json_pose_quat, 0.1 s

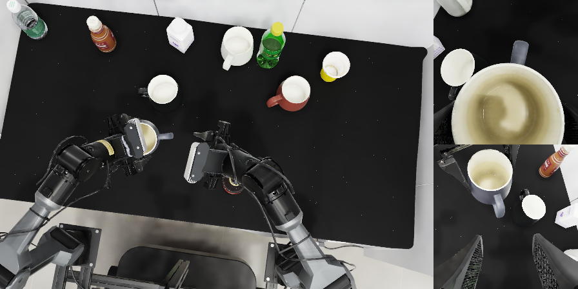R 261 -31 308, 32 63 -70, 94 -14 31, 47. L 280 115 207, 40 -42 -82, -89 -38 -24, 89. Camera 122 -86 1299, 15 1 -99, 9 -100 0
{"right": {"position": [0.261, -0.031, 0.308], "rotation": [0.123, -0.659, -0.646, -0.365], "gripper": 0.047}, "left": {"position": [0.280, 0.115, 0.207], "rotation": [0.057, 0.775, -0.555, 0.297], "gripper": 0.089}}

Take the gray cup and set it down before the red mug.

{"right": {"position": [0.276, -0.008, 0.294], "rotation": [0.115, -0.628, -0.679, -0.362], "gripper": 0.044}, "left": {"position": [0.293, 0.106, 0.229], "rotation": [0.063, 0.730, -0.581, 0.353], "gripper": 0.047}}
